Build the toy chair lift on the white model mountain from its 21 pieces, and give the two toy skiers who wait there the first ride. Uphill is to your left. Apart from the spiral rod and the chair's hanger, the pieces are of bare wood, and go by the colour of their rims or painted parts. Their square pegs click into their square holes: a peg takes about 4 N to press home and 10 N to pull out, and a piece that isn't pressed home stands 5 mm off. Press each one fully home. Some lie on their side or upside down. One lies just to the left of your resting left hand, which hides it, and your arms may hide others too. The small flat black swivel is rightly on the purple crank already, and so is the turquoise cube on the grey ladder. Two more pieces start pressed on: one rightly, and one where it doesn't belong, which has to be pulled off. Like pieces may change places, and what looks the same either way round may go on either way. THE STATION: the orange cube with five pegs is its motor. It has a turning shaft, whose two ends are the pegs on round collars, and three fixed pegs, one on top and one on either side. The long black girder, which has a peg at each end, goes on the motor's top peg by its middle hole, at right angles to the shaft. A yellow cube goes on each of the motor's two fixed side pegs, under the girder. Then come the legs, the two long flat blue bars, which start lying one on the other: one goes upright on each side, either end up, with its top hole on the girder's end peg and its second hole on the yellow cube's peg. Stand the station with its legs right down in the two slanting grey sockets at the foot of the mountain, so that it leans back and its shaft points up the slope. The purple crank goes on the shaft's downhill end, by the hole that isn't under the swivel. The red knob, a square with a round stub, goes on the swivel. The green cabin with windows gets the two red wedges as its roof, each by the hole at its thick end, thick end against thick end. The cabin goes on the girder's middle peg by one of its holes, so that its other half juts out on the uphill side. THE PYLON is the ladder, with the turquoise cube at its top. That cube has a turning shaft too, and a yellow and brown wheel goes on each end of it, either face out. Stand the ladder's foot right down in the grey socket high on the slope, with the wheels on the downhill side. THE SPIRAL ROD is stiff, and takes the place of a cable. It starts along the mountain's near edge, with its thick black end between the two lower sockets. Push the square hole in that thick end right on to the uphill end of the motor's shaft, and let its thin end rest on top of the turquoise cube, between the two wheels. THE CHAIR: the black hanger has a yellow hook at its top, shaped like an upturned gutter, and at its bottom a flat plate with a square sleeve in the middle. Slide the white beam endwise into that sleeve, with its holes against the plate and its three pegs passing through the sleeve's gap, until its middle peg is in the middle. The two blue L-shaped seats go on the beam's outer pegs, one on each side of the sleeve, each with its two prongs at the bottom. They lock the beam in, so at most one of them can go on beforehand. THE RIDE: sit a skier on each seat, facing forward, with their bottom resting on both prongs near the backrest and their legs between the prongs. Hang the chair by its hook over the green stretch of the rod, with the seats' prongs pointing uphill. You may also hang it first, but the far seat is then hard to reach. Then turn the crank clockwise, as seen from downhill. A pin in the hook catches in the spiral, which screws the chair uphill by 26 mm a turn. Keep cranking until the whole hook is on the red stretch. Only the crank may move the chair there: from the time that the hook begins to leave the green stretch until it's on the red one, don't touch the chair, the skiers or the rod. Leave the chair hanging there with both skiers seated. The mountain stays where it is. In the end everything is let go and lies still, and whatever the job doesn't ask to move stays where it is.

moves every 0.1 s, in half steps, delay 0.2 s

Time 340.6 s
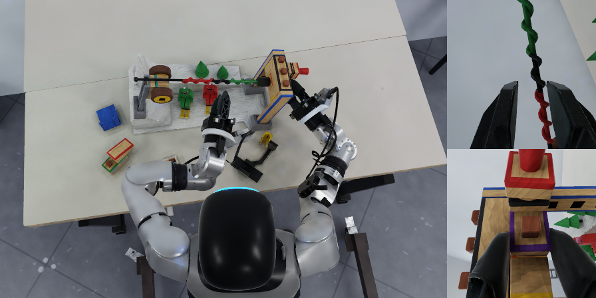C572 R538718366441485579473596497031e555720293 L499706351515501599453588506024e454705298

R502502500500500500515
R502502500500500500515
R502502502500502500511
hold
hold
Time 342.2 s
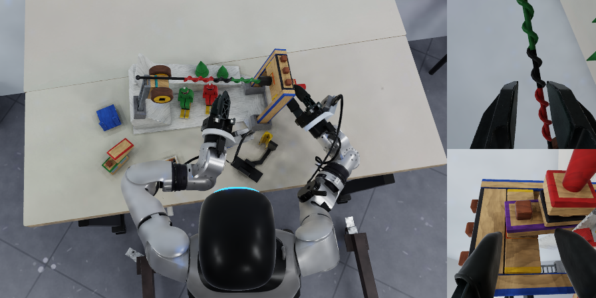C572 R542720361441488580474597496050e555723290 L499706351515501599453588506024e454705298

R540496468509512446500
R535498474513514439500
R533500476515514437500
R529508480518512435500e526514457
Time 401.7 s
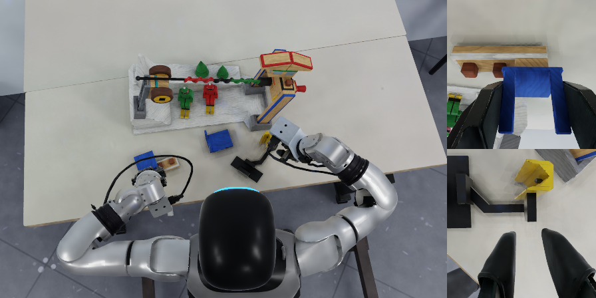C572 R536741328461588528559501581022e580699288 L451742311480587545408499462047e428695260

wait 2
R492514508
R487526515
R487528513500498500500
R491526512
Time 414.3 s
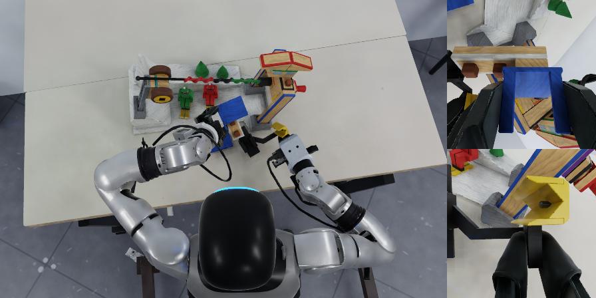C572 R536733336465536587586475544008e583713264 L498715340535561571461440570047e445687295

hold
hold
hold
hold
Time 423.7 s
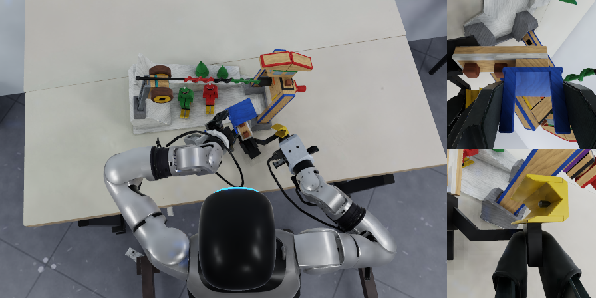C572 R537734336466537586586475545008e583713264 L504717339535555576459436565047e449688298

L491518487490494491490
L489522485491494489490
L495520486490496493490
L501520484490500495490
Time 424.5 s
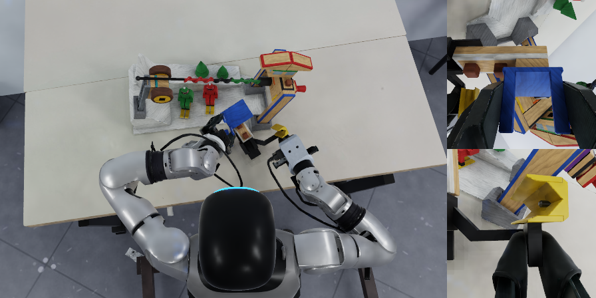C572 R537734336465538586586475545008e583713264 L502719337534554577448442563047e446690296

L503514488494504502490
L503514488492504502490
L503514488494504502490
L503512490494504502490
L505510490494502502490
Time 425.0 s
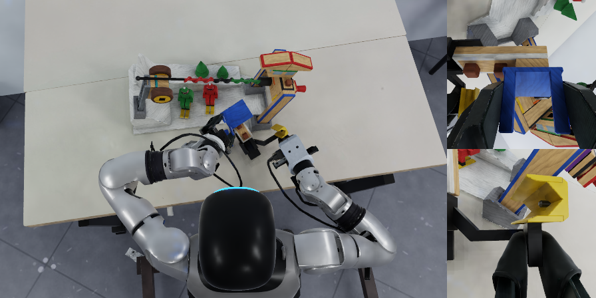C572 R537735336465538586586475546008e583713264 L502719337534554577448442563047e446690296

R500496502 L504510492
R500496502 L502508494
R500494504 L502506494
R500494504 L502506496
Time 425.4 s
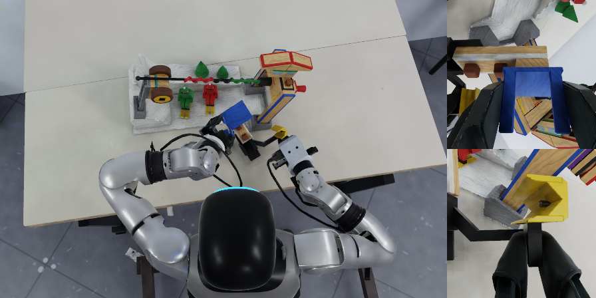C572 R536735335465539585585476546008e583713264 L502720337533555577448443564047e446690296

R500496504 L502506496
R500494504 L502504496
R502494504 L502504496
R502494504 L502502498
R500494504 L502502498
R500494504 L502502498
R500496502 L502504496
L502504496
L502504496
L492498502496504500490
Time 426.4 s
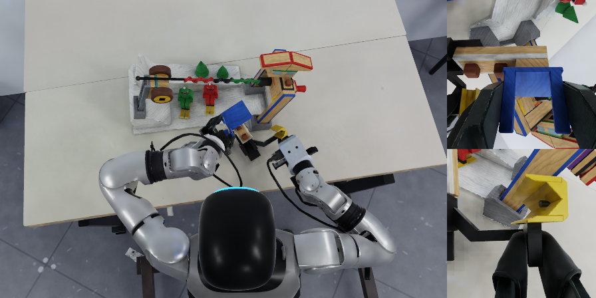C572 R536735335465539585585476546008e583713264 L502720337533555576448443564047e446690296

L481490509494506500490
L479480519494512504490
R504502500 L478474529497514510490
R506506500 L478474533499514512490
R504510498 L478472537503510510490
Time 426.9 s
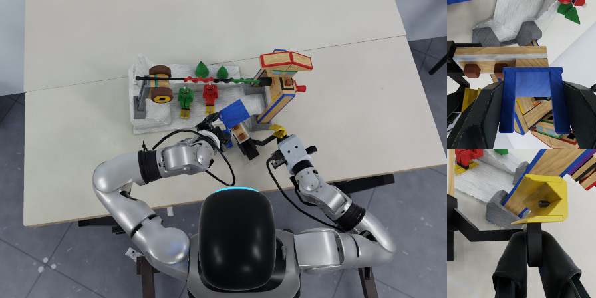C572 R536734336464537586586476546008e583713265 L500718338538559571453446570047e444687295

R506512496 L478480529506502508490
R508516496496502496493 L481482525508496504490e496482494
R508514496496502496493 L481484521510492503490e494486494
R508514496496502496493 L481484521510492501490
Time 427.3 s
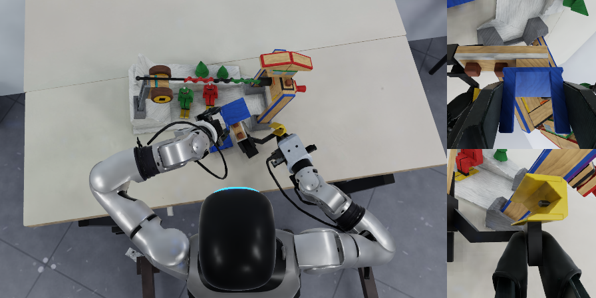C572 R535732336463535586586477546008e583713265 L500717340542564564463447577047e443684294

R508514496494502496493 L479484521510490501490
R506510496 L479482521510490501490
R506510498 L481484521510490501490
R506510498 L481484521510490501490
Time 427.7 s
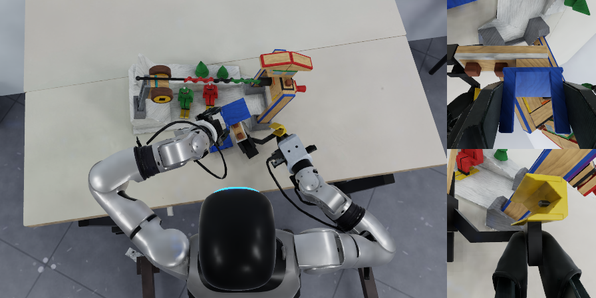C572 R535732336463535586586476546008e583713265 L500717339543564564464448577047e443683294

R506510498 L481482521510490501490
R506508498 L483484519510492503490
R506508498 L483484517510492503490
R506508498 L483484517510492503490
R504508496 L483484517510492501490
R504508496 L483484519510492501490
R504508498 L483484519510492503490
R506510498 L483484519510492503490
R506508498 L483484519510492503490
R504508496 L483484517510492503490
R504508496 L483484519510492503490
R506508498 L489488511510492503490
R506510498 L494490506512494505490
R506510498 L496490502512496505490
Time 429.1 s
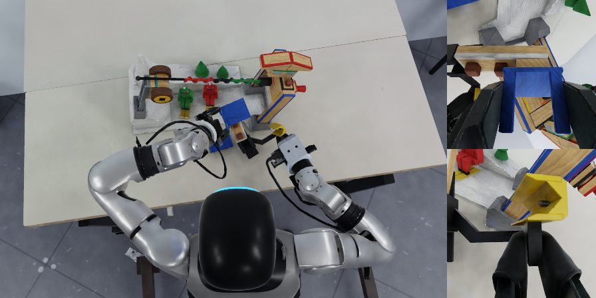C572 R535732336463535586586476546008e583713265 L500717339543564563464448577047e443683294

R490504493498496502493 L510488499510500501490
R484496493500492506493 L516488497510502499490e506484502
R486496495500494504493 L512488501510500499490e506482502
R492498498 L512490501510500497490
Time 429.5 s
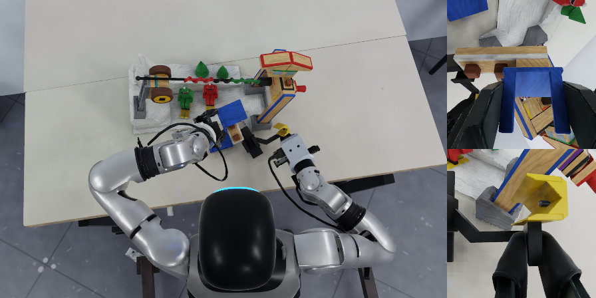C572 R538734336467537587586474543008e583713265 L498718339538566565464445576047e444683294

R496500498 L512498501508498498490
L512490505510500497490
L510490507508500496490
L506488506506500496490
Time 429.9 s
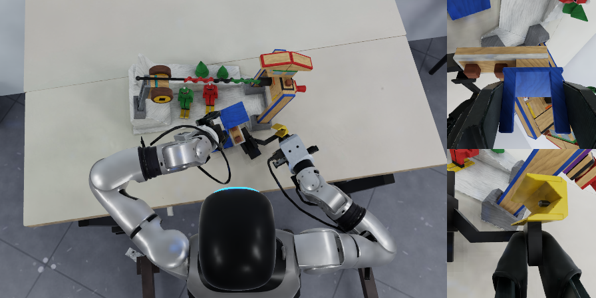C572 R537734336465537586586475545008e583713264 L500719338538565566465444575047e444681294

L506488506506500496490
L506488506506500496490
L506488506506500496490
L506490506506500498490
L504492504
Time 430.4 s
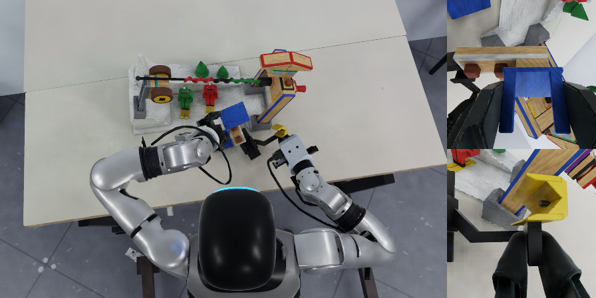C572 R536734336465537586586475545008e583713264 L500719338538564567464444575047e445682295

L502494504
L500496502
hold
hold
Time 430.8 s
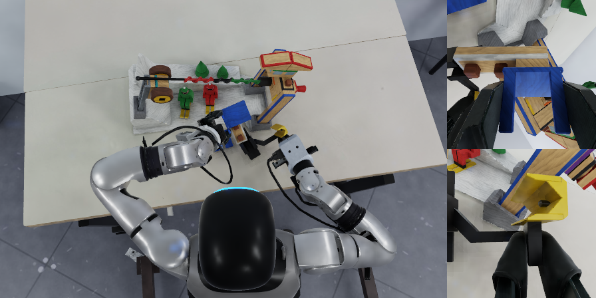C572 R536734336465537586586476545008e583713264 L501718338538563568464442574047e445682295

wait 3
L502500504
L506502506
L508502508502500500490
L505502510
L504502506
L504504504
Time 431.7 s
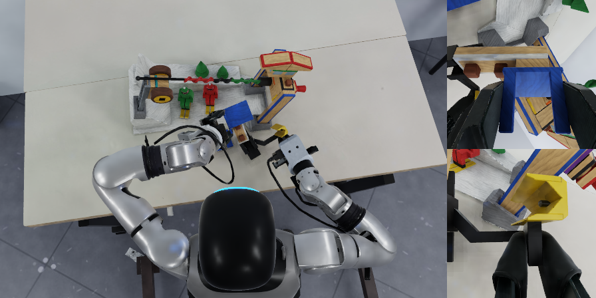C572 R537734336465537586586475545008e583713264 L502718339539563568465442574047e446682296

L504504502e504490502
L504504500e504488500
L500506498
L498506498
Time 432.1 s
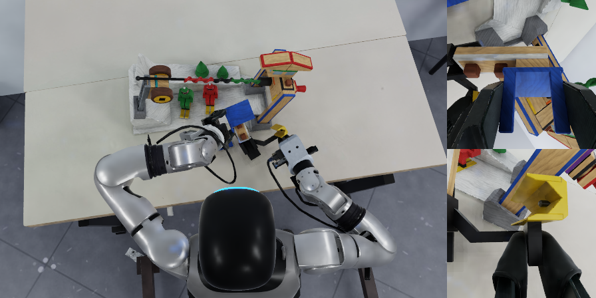C572 R536734336465537586586475546008e583713264 L503718339539561569465440572047e447681296

hold
hold
hold
L500500502
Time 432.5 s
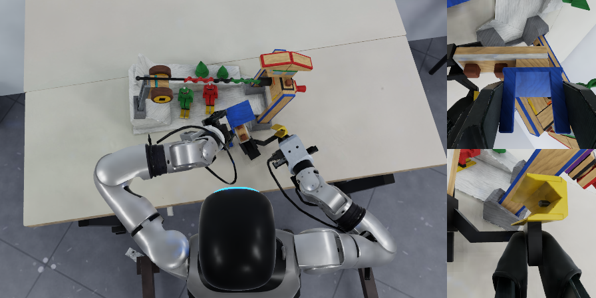C572 R536734336465537586586475545008e583713264 L503719339539562568465441573047e447680296

L504498504
L506498504
L508498504
L502502498502494498490
L498504494502490494490
L495506490503486490490
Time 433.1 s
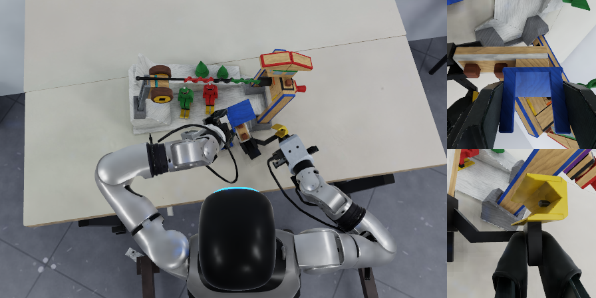C572 R537734336466537586586475545008e583713264 L503719339538562569464442573047e448680297

L495508488501486488490
L496504492501490490490
R498496502 L499504490499492490490
R498496502 L499506488499492490490
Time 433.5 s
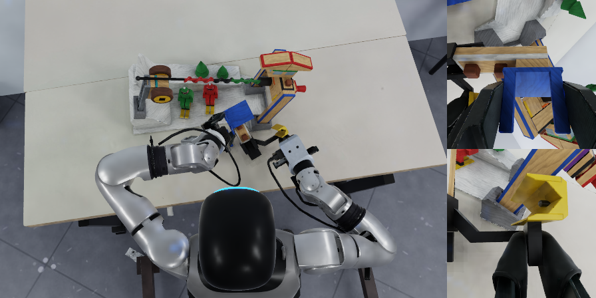C572 R537734336466538586586475545008e583713264 L502720338535560572456443569047e447682297

R498496502 L499506490498494492490
L503506488
L507508486
L507508488
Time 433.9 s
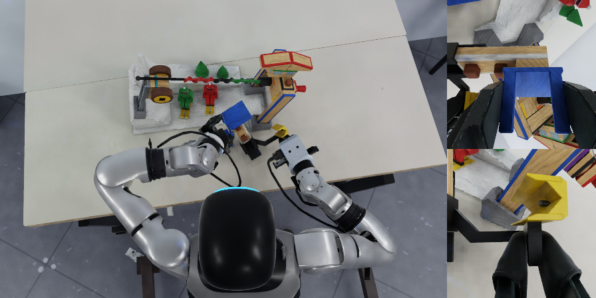C572 R537734336466538586586475545008e583713264 L501720337534558574450445566047e446684296

L509508490
L506508492
L506508492
L506508492
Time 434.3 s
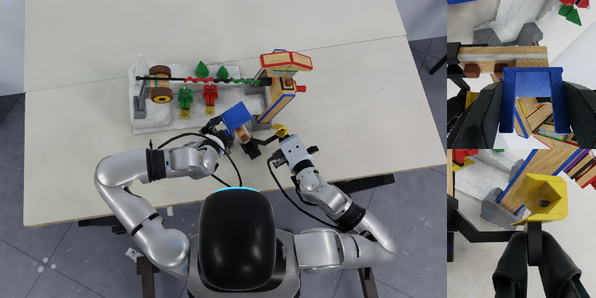C572 R537734336466537586586475545008e583713264 L502721337534557575449444566047e446684296

L506506492
L504506492
L504504494
L504504494
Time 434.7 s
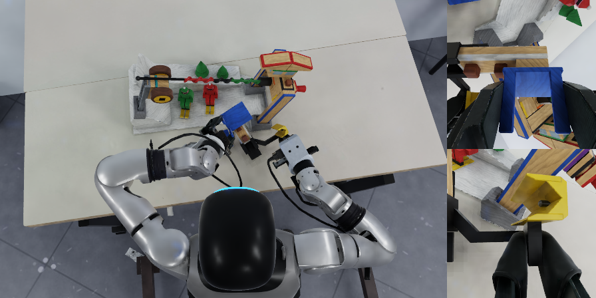C572 R537734336466538586586475545008e583713265 L502721337534557575449444565047e446684296

L504504496
L502502496
L502502496
L502502496
L502502496
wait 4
L500504502496502496490
L500506504494506494490
L502508502494506494490
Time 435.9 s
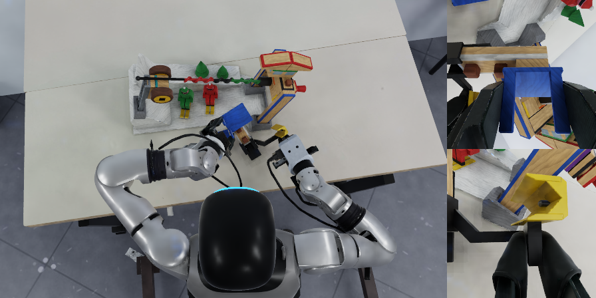C572 R537734336465538586586475546008e583713265 L502721336534558574449445566047e446685296

R504506498 L498504508500500498490
R504506498 L502508498
R502504498 L507512490
L513516483
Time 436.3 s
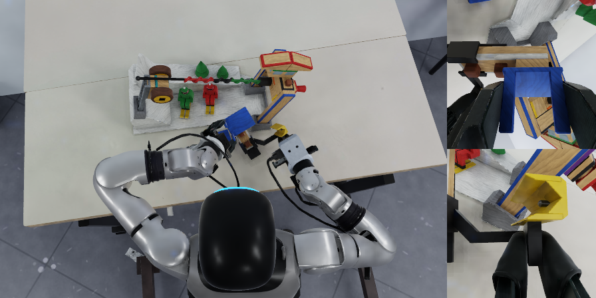C572 R536734336465537586586475545008e583713265 L503723335539560570450450571047e445685296

L515518479
L515516479
L513514481
L507508488
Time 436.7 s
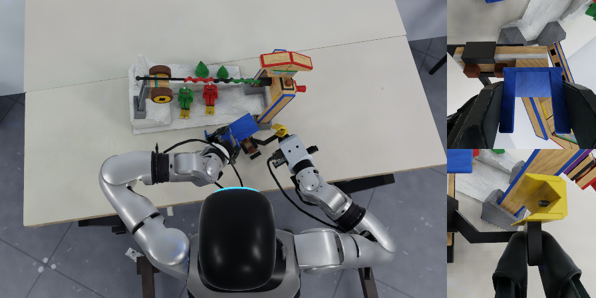C572 R537734336465537586586475545008e583713265 L506726331539560570450450571047e447688297

L504506494
L504506494
L504506494
L504504494
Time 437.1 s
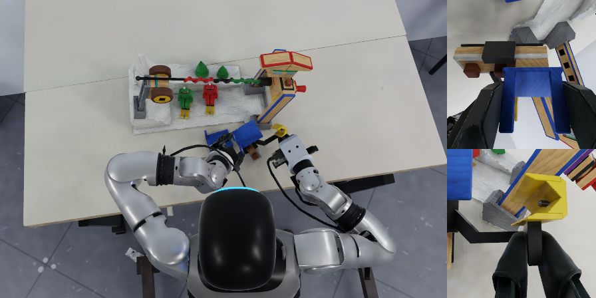C572 R536734336465537586586475545008e583713264 L508728328539560570450450571047e449690299

L504504494
L506506492
L506504492
L504502494
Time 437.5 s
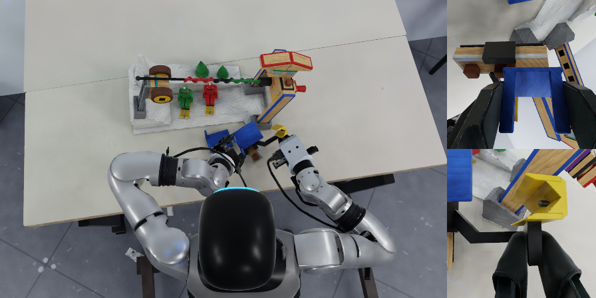C572 R537734336465538586586475545008e583713264 L509729327538559571449449569047e451691299

L502498498
L500496502
hold
hold
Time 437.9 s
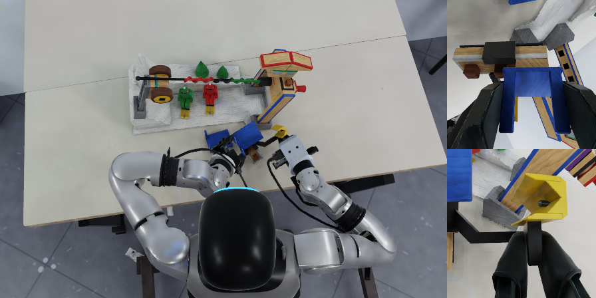C572 R537735335465538586585475546008e583713264 L509729327537559571449449569047e451691299

hold
hold
L502498500502500500515
L502498500502500500515
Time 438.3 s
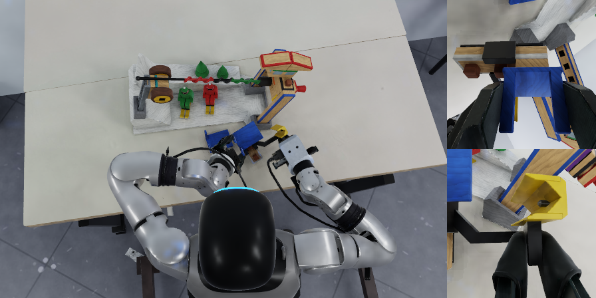C572 R537735336465538586585475546008e583713264 L509729327538560571449449570047e450691299

L500498502502500500511
L496500506
L496500506
L496500504
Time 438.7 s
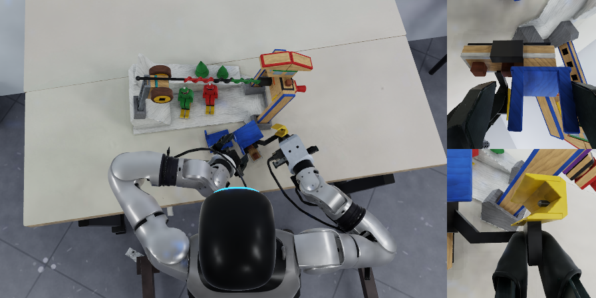C572 R537734336466537586586475545008e583713264 L510729327539560570450450571061e451691299

L496500504
L496500504
L496500502
L487488487
L480476471498498500500
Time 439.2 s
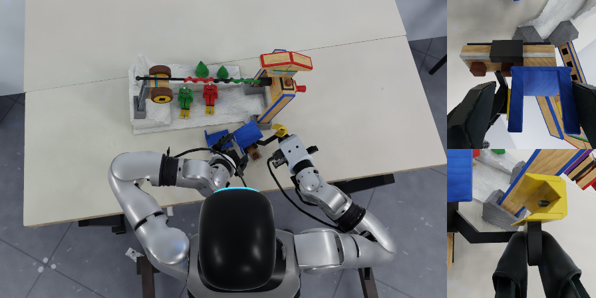C572 R536734336465537586586475545008e583713264 L510729327539560570450450571061e450691299

R504504500 L466470456488492495500
R504504500 L461472452481488489500
R504504500 L458492464467478480500
R504504500 L461506478459470474500
